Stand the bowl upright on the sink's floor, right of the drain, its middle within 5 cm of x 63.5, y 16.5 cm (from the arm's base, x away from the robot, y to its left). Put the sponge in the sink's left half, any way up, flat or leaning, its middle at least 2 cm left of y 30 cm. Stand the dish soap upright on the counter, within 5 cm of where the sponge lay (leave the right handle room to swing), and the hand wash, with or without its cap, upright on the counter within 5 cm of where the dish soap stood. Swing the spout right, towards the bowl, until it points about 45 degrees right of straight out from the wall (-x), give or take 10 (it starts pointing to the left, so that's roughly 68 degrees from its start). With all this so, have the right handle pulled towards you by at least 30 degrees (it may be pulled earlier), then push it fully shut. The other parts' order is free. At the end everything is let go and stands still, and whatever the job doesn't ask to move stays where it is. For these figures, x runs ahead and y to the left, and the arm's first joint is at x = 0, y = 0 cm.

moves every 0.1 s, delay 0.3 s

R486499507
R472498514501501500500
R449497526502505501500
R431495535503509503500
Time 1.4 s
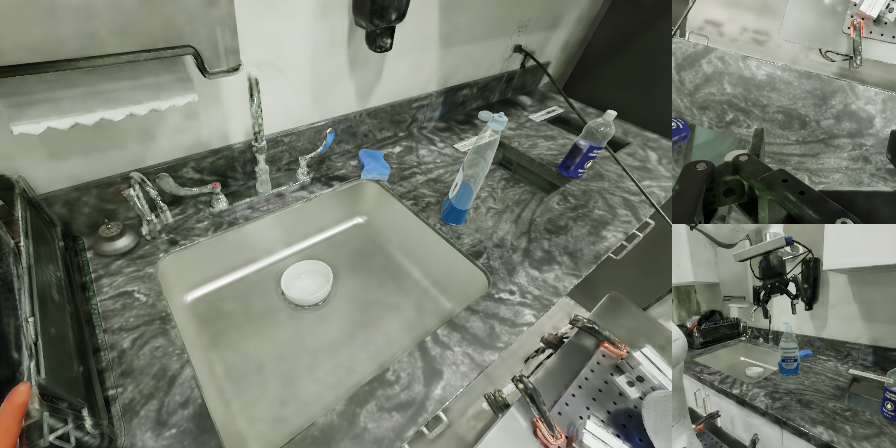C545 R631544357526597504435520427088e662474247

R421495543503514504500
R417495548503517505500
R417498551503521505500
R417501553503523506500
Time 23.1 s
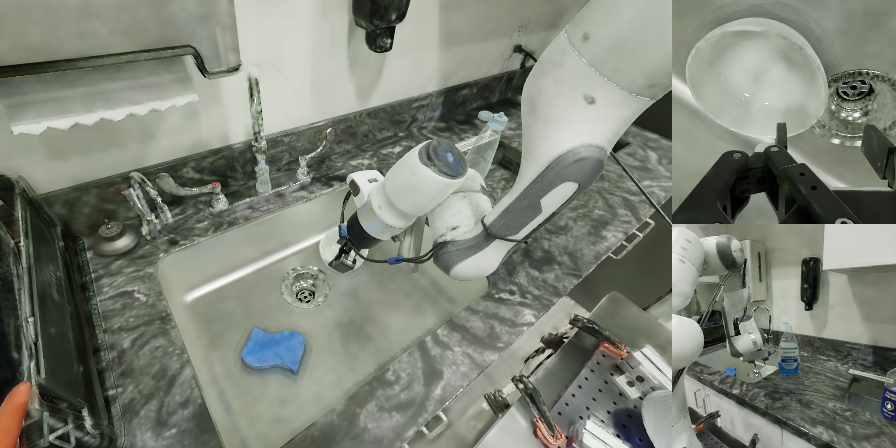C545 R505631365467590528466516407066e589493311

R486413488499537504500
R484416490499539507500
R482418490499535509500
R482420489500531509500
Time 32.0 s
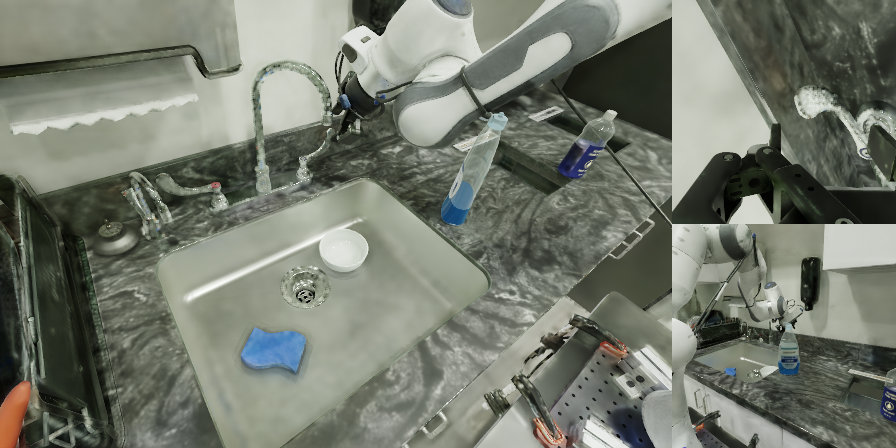C545 R501588418462580547504552415066e601488320

R500498498
R502499499
R503499500
R502499499
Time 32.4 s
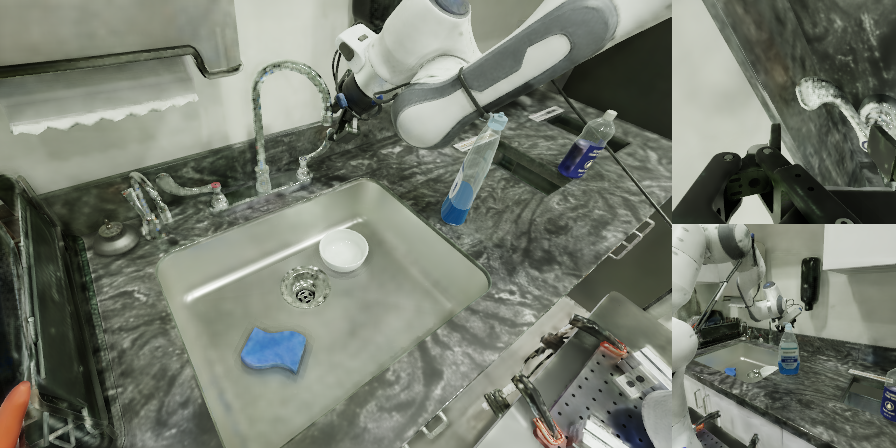C545 R500587417462579548503553415066e600488319

R502500498
R502500498
R502500498
R502500498
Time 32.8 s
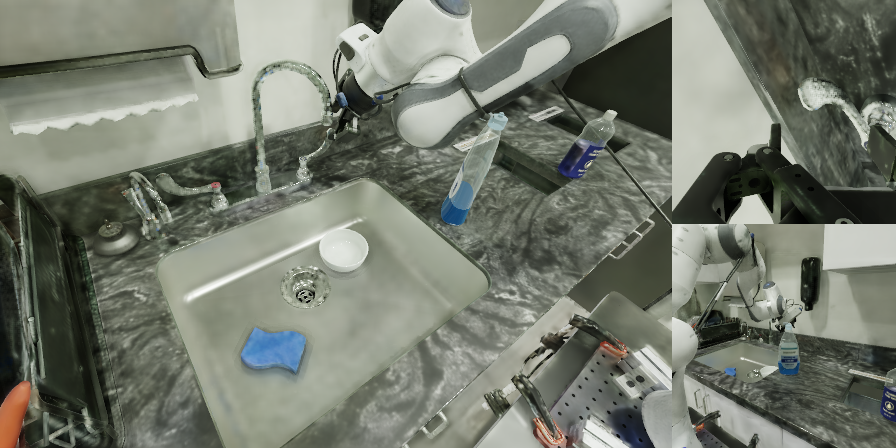C545 R500587418462579548503553415066e600488319

R502500498
R502500498
R501499498
R494505505
R487510512
R483520517
R478529521
R480538520
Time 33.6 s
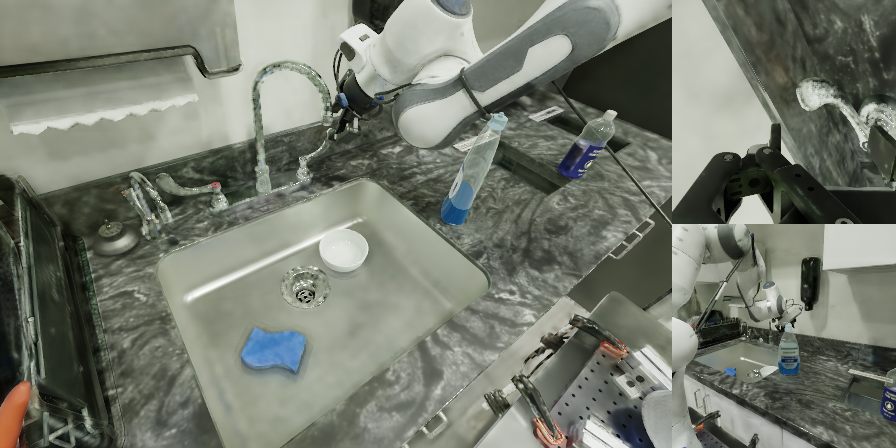C545 R500587418462579548503553415066e600489319

R482543517
R485538514
R488531512
R491521509
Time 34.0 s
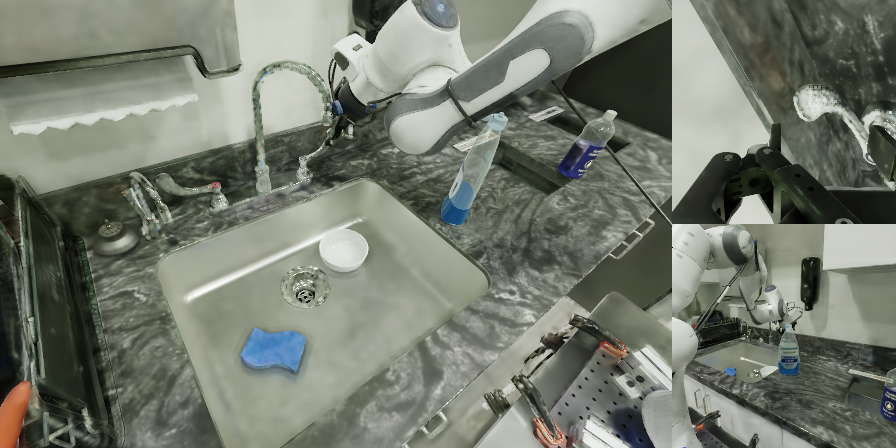C545 R498593420463580547503552415066e598492322

R493514504
R502512495
R510512488
R516512480
